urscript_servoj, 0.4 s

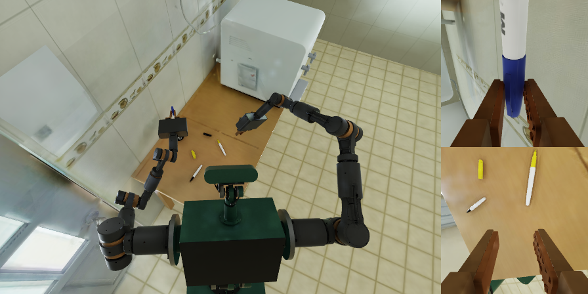R joints 44 84 124 53 -3 58 -20, 532 -92 196, -9 52 -85, 43 -75 -50, 23. L joints 10 78 118 99 11 -66 -35, 648 256 239, 99 7 -7, -7 100 -1, 12. Camera -119 46 1204, 49 -3 -87, -5 -100 1
servoj([0.7661, 1.4645, 2.1596, 0.9232, -0.0521, 1.0205, -0.3535]) # right
rq_move(172) # right
servoj([0.1690, 1.3575, 2.0619, 1.7255, 0.1924, -1.1496, -0.6195]) # left
rq_move(213) # left

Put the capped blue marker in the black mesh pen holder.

servoj([0.7635, 1.4666, 2.1566, 0.9330, -0.0542, 1.0134, -0.3543]) # right
rq_move(171) # right
servoj([0.3372, 1.3424, 2.1561, 1.6238, 0.3920, -0.9526, -0.8400]) # left
rq_move(255) # left
